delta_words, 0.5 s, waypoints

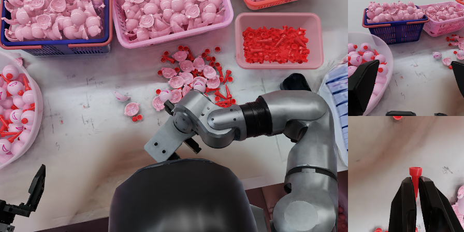R 4 668 65, -18 97 -17, -71 0 71, 6. L -273 536 0, 22 28 94, 98 -2 -22, 82. Camera 725, 0 99 16, 100 0 0

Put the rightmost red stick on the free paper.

R left 37 down 38 near 40 tipaway 1 ccw 2 tipright 1 close 5 L right 0
